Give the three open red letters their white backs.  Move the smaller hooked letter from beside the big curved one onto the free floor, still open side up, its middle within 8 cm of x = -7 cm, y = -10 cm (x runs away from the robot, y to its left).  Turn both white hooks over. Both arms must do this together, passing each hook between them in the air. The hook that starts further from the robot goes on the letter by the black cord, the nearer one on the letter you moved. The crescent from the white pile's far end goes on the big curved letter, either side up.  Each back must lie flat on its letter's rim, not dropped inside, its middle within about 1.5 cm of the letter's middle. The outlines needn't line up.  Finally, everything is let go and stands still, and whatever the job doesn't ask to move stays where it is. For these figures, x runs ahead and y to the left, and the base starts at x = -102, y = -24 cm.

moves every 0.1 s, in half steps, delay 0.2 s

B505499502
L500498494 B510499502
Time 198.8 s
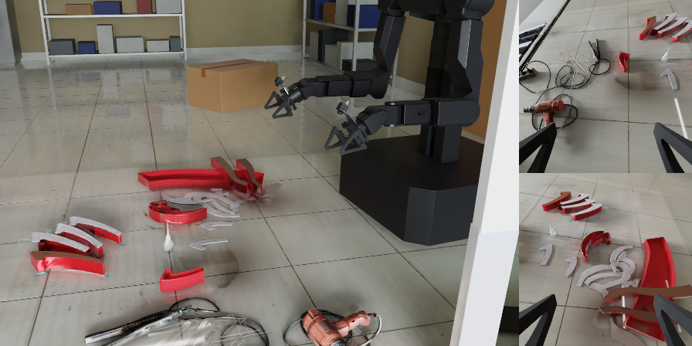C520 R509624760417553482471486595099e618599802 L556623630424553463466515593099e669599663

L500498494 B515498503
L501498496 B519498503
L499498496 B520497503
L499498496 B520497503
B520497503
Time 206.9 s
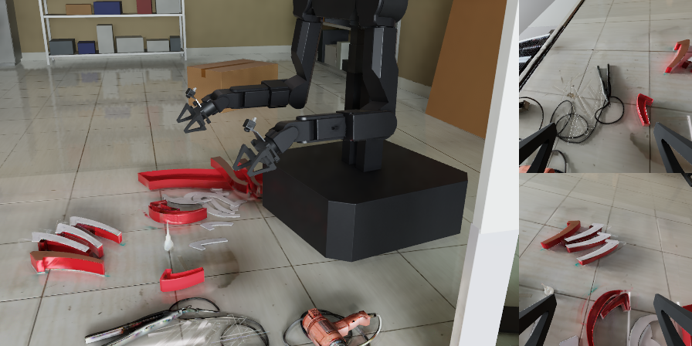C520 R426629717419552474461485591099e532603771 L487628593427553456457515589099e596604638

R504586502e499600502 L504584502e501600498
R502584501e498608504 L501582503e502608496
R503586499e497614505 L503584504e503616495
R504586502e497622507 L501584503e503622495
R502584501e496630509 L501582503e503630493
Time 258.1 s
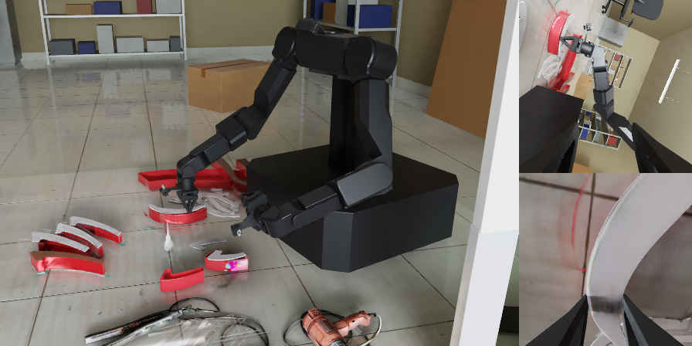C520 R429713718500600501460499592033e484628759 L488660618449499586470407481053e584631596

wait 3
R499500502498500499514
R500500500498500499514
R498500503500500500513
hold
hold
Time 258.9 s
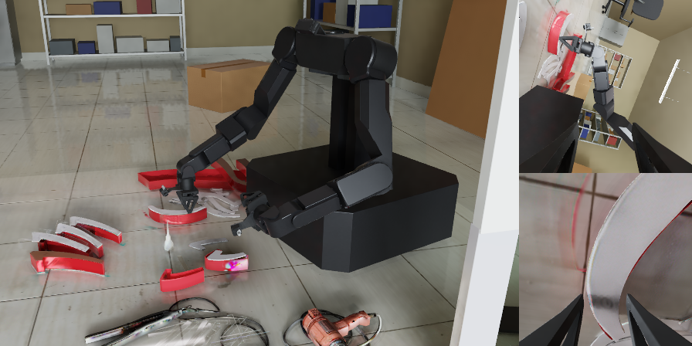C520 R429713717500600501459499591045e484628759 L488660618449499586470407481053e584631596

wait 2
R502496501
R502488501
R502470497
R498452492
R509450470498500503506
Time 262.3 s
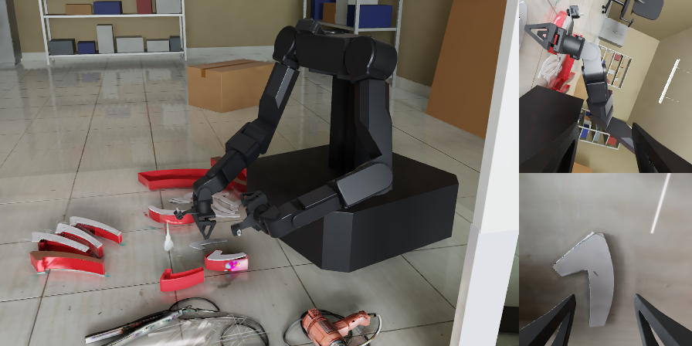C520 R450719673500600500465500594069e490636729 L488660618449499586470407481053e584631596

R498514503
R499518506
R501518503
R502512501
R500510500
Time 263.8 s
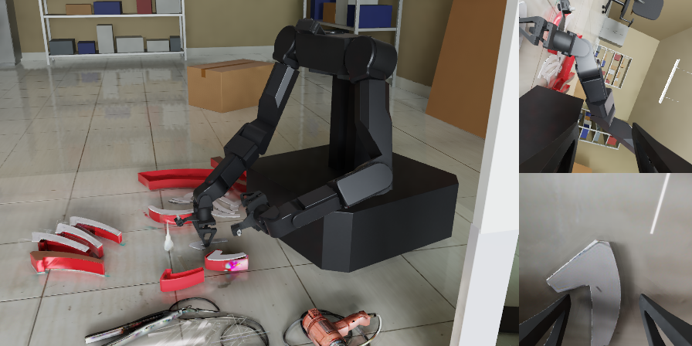C520 R449724673500600501465499594070e489635724 L488660618449499586470407481053e584631596

R498504499
R497504501
R499504502
R500500500
hold
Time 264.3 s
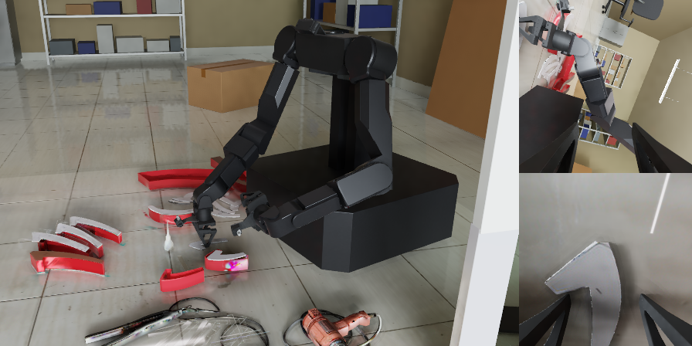C520 R449725673500600501465499594070e489635724 L488660618449499586470407481053e584631596

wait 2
R500502500
R500504500
R500504500500500500460
R500504500500500500460
R501504503500500500460
R499504502500500500466
R501504503500500500473
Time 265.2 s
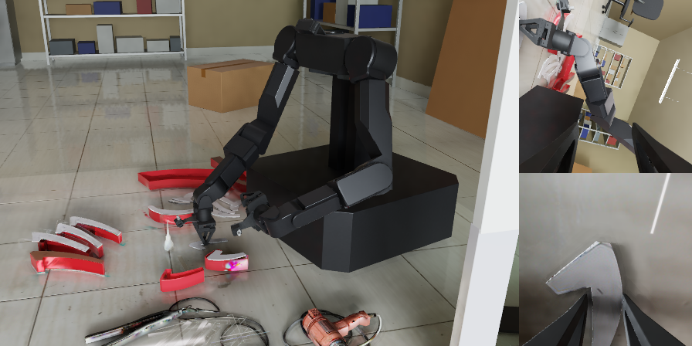C520 R449725673500600501465499594028e489635724 L488660618449499586470407481053e584631596

R501504503501500498473
R501504503501500498473
R502496504
R505490503
R503466502
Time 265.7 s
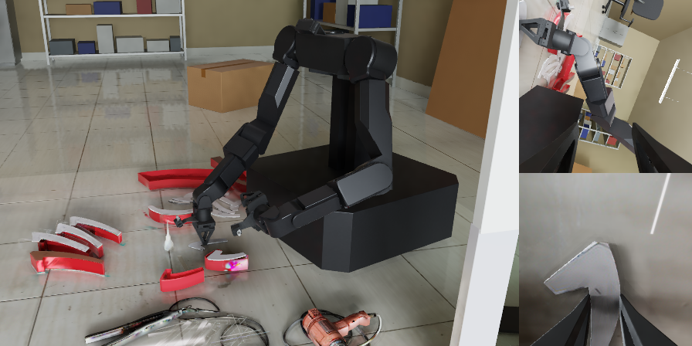C520 R449725673501600501465499594028e490635724 L488660618449499586470407481053e584631596

R507450500 Le503510511
R502426504496498507490 Le503510514
R501408503494496506490 L497496505
R504400479479494499490 L503504511
R506400466469496493490 L505504508
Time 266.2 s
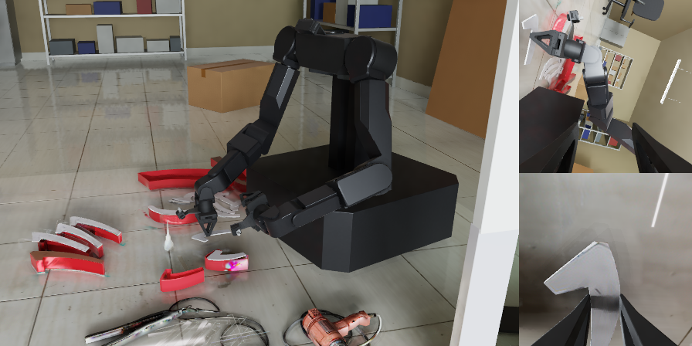C520 R453712674504600501468500595028e492637731 L488659617448500586470406481053e584632596

R513412456458500481490 L504504505
R510424452449500476490 L503504507
R508434456448502473490 L504504505
R510436457448504471490 L503504502
R514440454449504469490e499500513 L501504498
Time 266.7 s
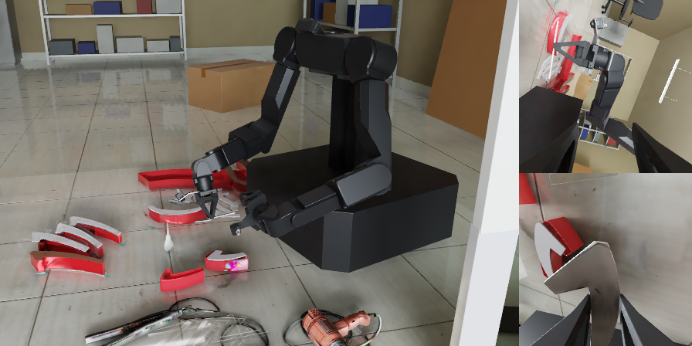C520 R458692660525589463471543585028e494638738 L488659618449499586470407481053e584632597

R517442449449502469490e496498507
R515448455454500472490 L494502510
R511452458452504467490 L487502522
R515446448448504466490 L475498546500500500500
R522448441446502465490e495500469 L466500564
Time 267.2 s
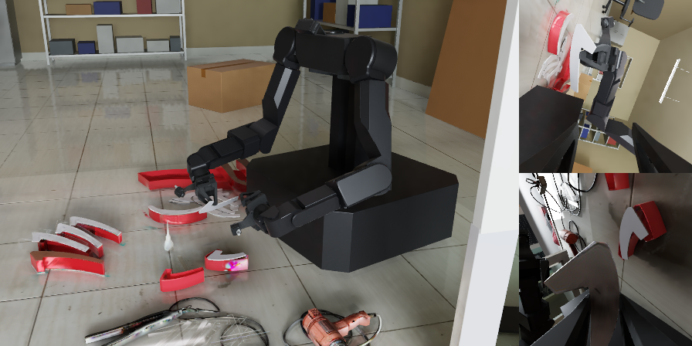C520 R463676648546550427493584553028e496639738 L487659620448499586470407481053e583633599

R517454449454502468490e487496476 L466498571
R515476464470496477490 L469502570
R511480474476498481490 L480502549
R512486472483500485490 L489502530
R502492489491500495490e484494500 L496504511
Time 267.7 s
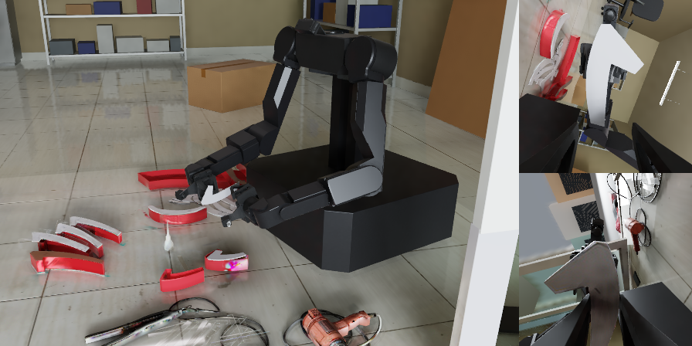C520 R467664636552505415518597517028e496639732 L479659633448498585470407480053e579636603

R496500500e479492511 L499504506
R503508507504494505490 L500504504
R498506508 L499504506
R500506504 L499504506
R500506504 L500504504
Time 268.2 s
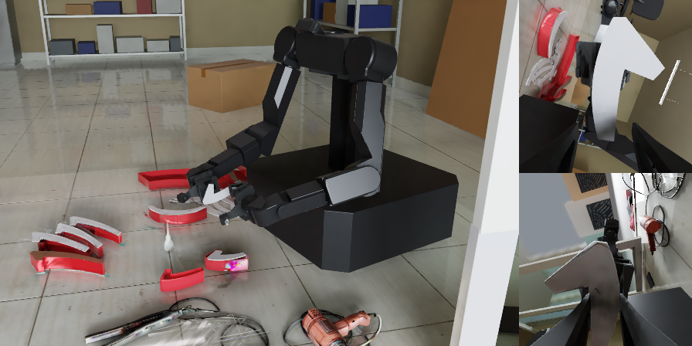C520 R468662634551498414522597511028e496639729 L478659634448499585470407480053e578636605

R497504505
R498502503
hold
hold
hold
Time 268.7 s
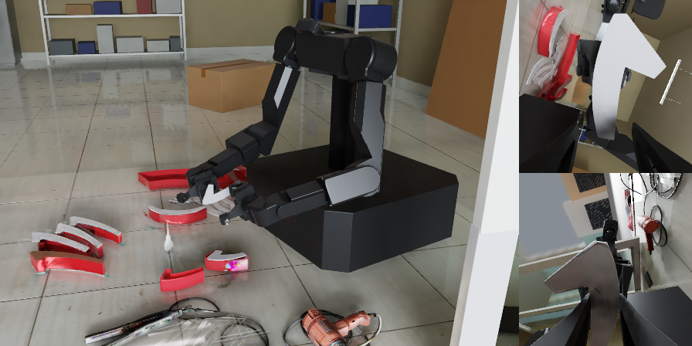C520 R467662634552500414521597512028e495638730 L479659635449499586470407481053e578636605

hold
L496502502
L494502506
L490500513497500501500
Re476490516 L487500518
Re472488518 L487496522500500500495
R499508506504498505490 L484496523
L487494518
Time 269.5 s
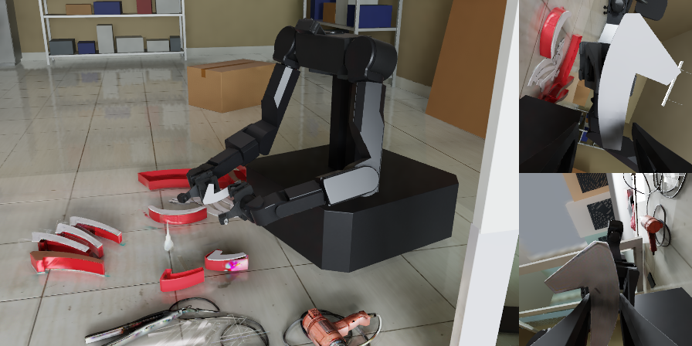C520 R468663635553501415520597514028e493638731 L477661639448501585468407482050e577637606

L490494513
Re482492510 L493494503
Re482492510 L494494499
R504510505503496502490 L494494499
R495502504 L496494500
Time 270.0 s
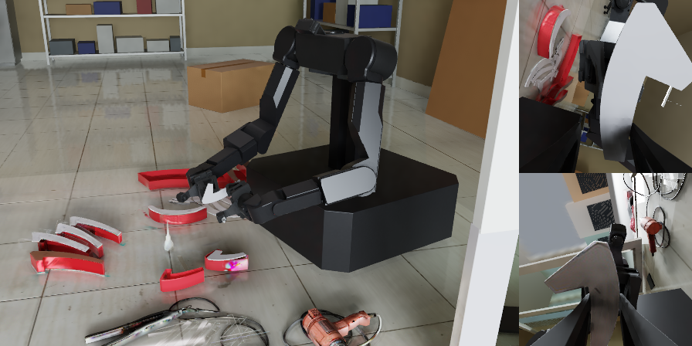C520 R468663634552500415520597513028e491637732 L476660641448500586468407481049e576637607

L494494499
L494494499
L496494500
L497496501
hold
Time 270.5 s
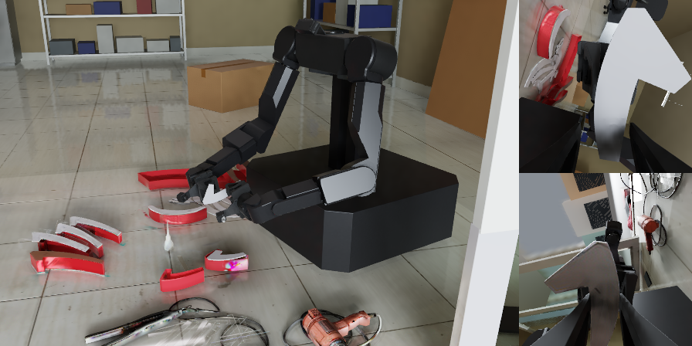C520 R468662634552500415520597512028e490636733 L475660641448500586469407482049e575637607

hold
L500500500497500501460
L500500500497500501460
L501500498500500500467
L501502498500500500474
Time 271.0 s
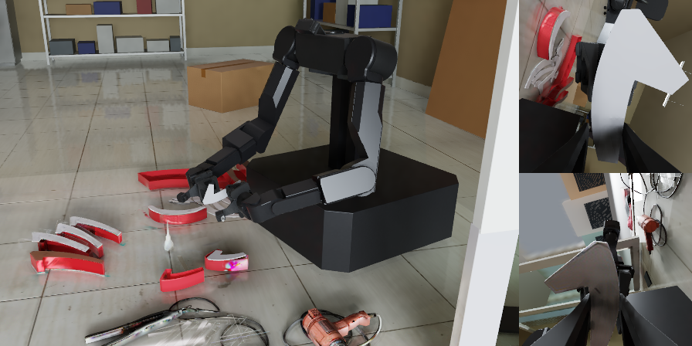C520 R468662635552500415520597512028e490636733 L475660641448501585469406483027e575637607

L501502498500500500474
L501502498500500500474
R500502500500500500521
R500502500500500500521
R500502500500500500519
hold
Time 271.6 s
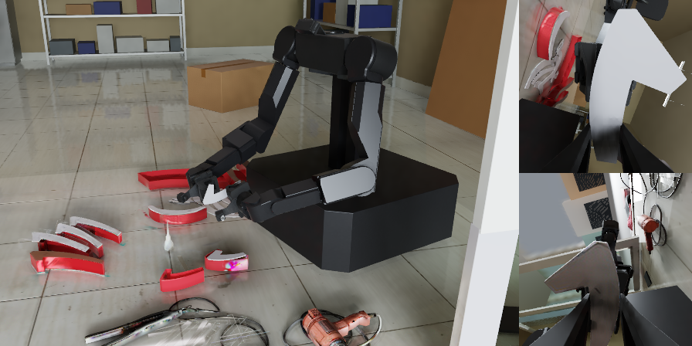C520 R468662635552500415520597512046e490636733 L475660641448501585469406483027e575637607

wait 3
R495500509 L504502493
R489500519 L508502486
R469500547500500500505 L512506472495500497490
R455502571502500501505 L517512456487502494490
R442504584502504501505e469478559 L515524448468504490490
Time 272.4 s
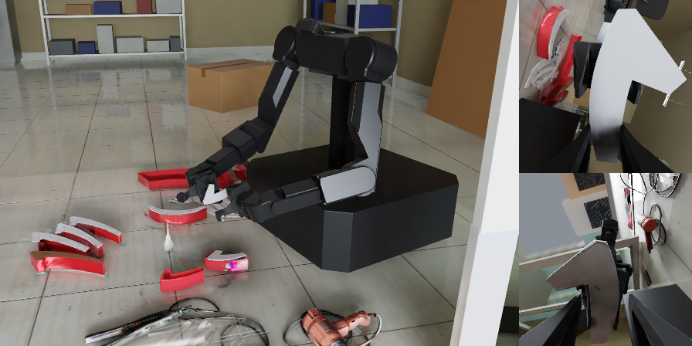C520 R466662640554500416520597513051e488634737 L476660639449503586468407484027e575636604

R440504588e469476556 L508530451457508486490
R462512566506498501500 L499528462451512484490
R477506538 L493536465443512482490
R492500514 L491534469440514483490
R496498502 L493536470441516481490
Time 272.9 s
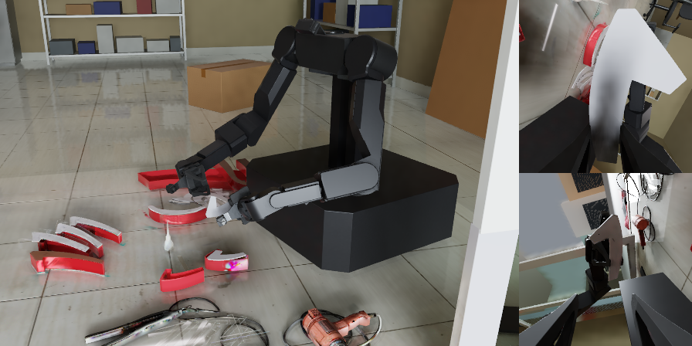C520 R455663656553501415520597514054e483631745 L478670630459542581454414522027e573630596

L493536470441514481490
L491538469441514481490
L493538473442516479490
L490540473442514479490e434480505
L488542481445514479490e428486519
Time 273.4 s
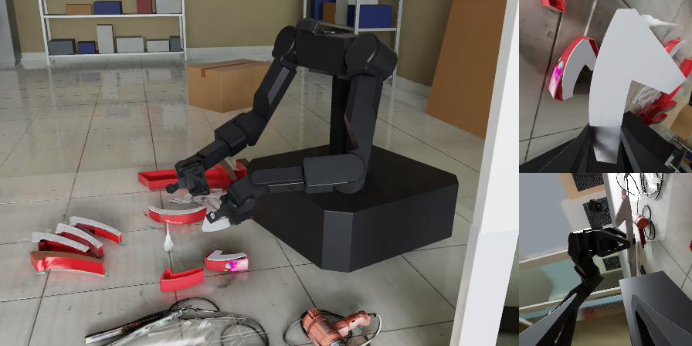C520 R455663656553501415521597513054e483631746 L477682620480586547446450568027e560622590

L490548494450514479490
L490558489455512482490
L493564484463508484490
Re492496505 L501572487477502488490
Re492496505 L504572493489500491490
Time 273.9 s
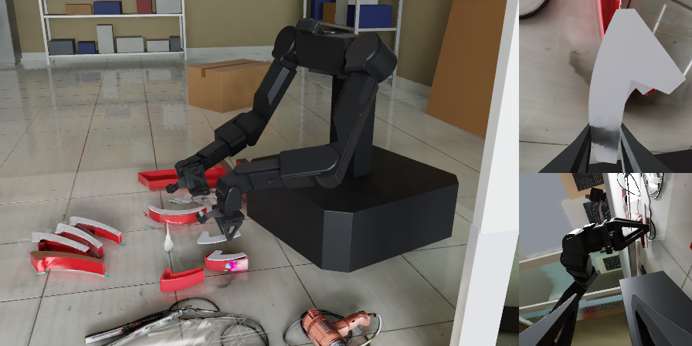C520 R455663656553500415521597513054e483631746 L474693614497600505451494587027e545618594

R502508504 L507556492495498492490
R502508504 L513546498499498495490
R503506502 L510526503
R503506502 L509516508
R502504501 L507512511
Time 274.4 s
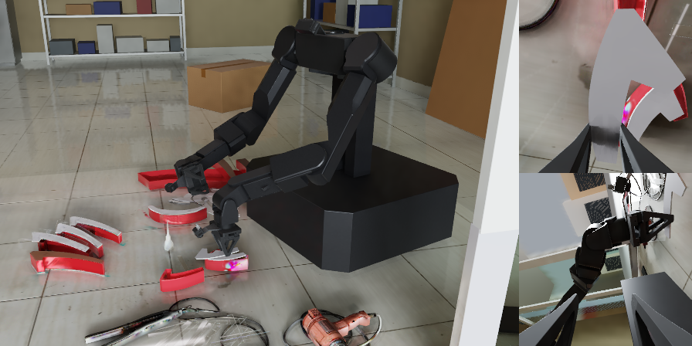C520 R454662656553500415520597513054e482630746 L473703611500600499451501587027e539619599

L507512511
L507510511
L506510513
L507510511
L508510510
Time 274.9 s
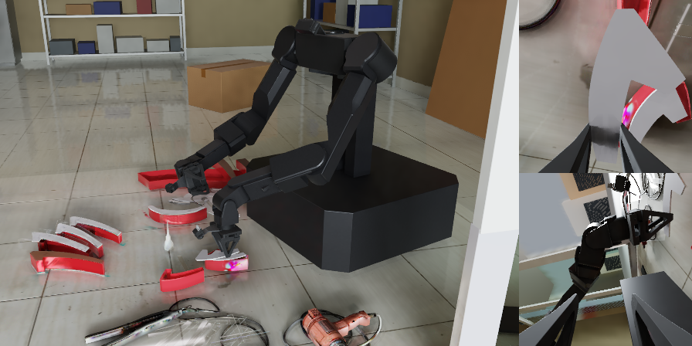C520 R455662656553500415521597513054e482630746 L473703612500600499451501587027e539619600

L507508504
L503504499
hold
hold
hold
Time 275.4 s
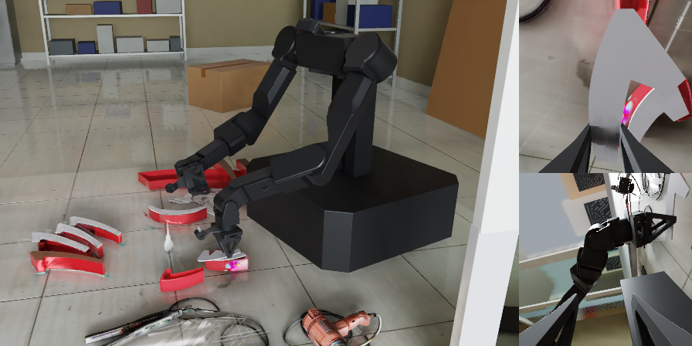C520 R455662656552500415521597513054e482630746 L474705613501600500451501587027e538619600

B503504495
B506506489
B510509484
B513510482
B515511481
B515510481
B515510481
B515510481
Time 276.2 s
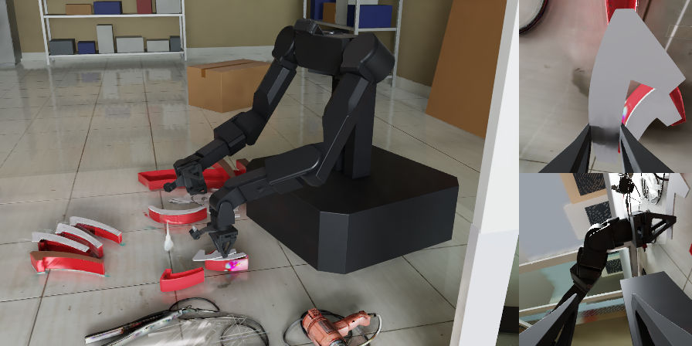C520 R451662657549500413521597512054e483630746 L470705613501600500454501589027e534619598

B515510481
B515511481
B515511481
B515511481
B515511481
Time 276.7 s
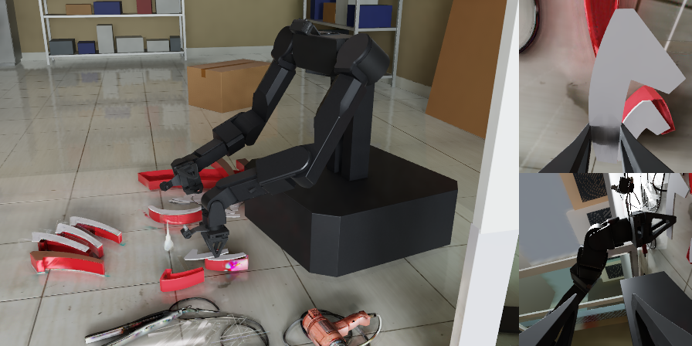C520 R447662658545500411522597511054e482630746 L463705613501600500459501591027e527619596

B515510481
B515510481
B515510481
B515510481
B515511481
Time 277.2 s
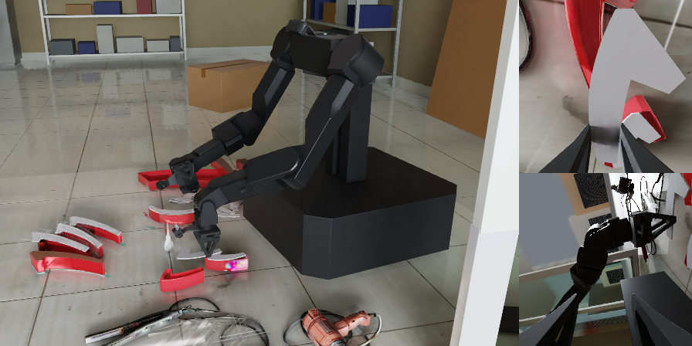C520 R443662659541500409522597510054e482630745 L457705614501600500463501593027e519619593

B515511481
B515511481
B515511480
B512508486
B508505491
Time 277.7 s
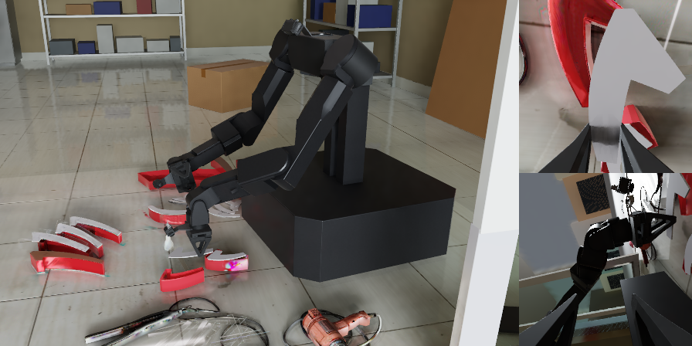C520 R439662661537500407523597509054e482630745 L451705615501600500467501594027e513619592

B504503496
hold
hold
hold
L497504490
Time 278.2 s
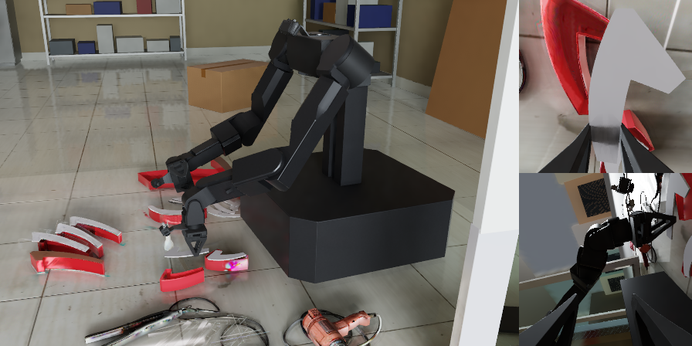C520 R437662661535500406523597509054e482630745 L449705615501600500469500595027e509619591

L497506480
L493512455
L487514436500502500490
L484516426
L483514424496496501490
L491518448
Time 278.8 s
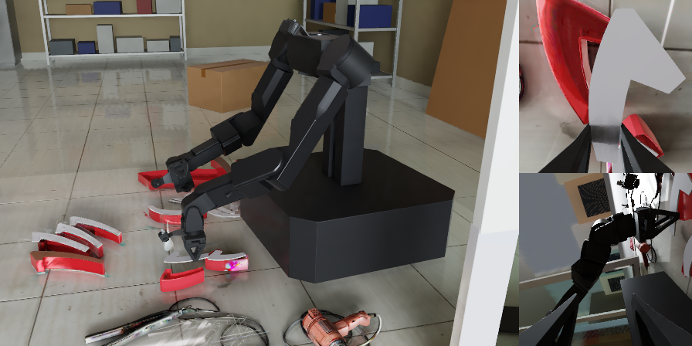C520 R437662661535500406523597509054e482630745 L447709608501600503472498596027e509618591

L494520470
L493514489
L488508504
L483500505
L485498499
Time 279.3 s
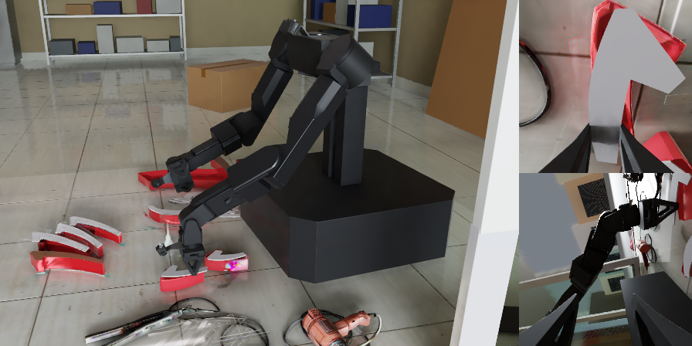C520 R437662661535500406523597509054e482630745 L448714602502600501471500596027e507617592

L486494497
L485490499
L485490501
L485490501
L485490501
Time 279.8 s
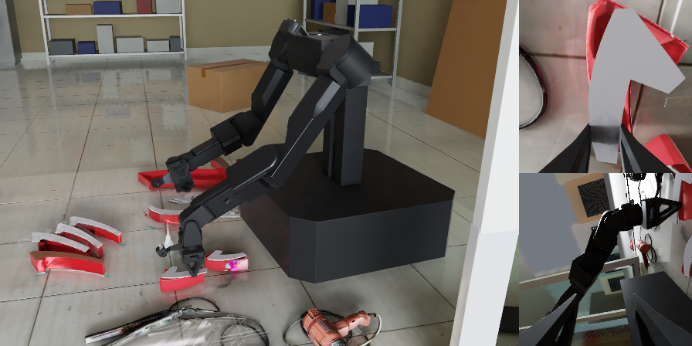C520 R437662661535500406523597509054e482630745 L448715602502600501470500595027e506617593

L489492502
L494498504
hold
hold
hold
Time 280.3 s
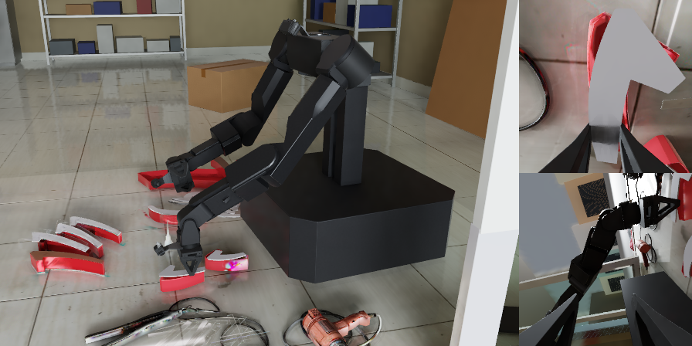C520 R437662661535500406523597509054e482630745 L446714602501600501470500596027e505617593

hold
hold
L501500498500500500514
L501500498500500500514
L501502498500500500513
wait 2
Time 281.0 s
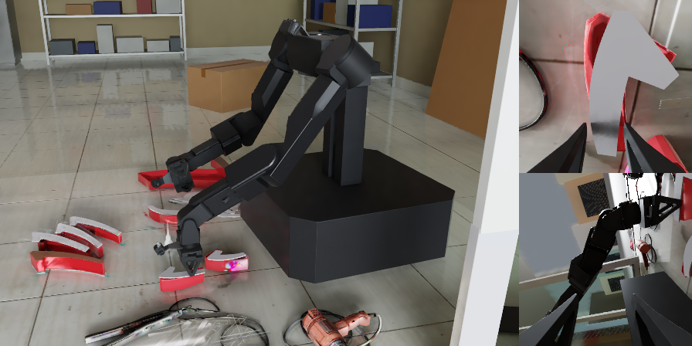C520 R437662661535500406523597509054e482630745 L446714602501600501471500596039e505617593

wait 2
L501494498
L501488498
L499470502
L505458493
L509440493499502502509
